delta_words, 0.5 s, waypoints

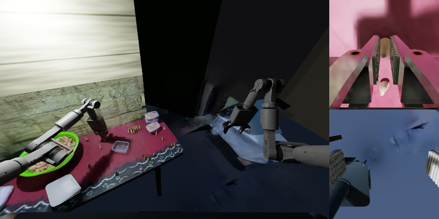R 416 530 459, 1 100 3, 100 -1 0, 81. L -461 697 552, 1 100 0, 100 -1 -6, 10. Base. Camera 728, 0 61 79, 100 0 0

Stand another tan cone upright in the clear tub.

R right 0 tipaway 0 L up 40 near 5 cw 1 close 4 B500500500
